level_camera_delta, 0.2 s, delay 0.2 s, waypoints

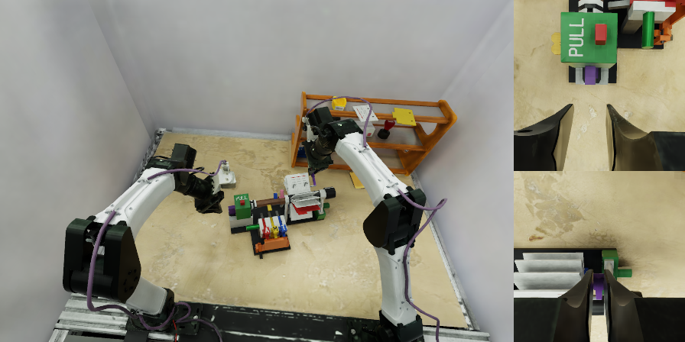R 201 671 532, -7 91 40, 98 0 18, 11. L -106 683 400, 70 70 11, 17 -1 -99, 34. Camera 819, 1 79 62, 100 -2 0

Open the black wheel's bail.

R501505497497501499498 L500500500501500501500
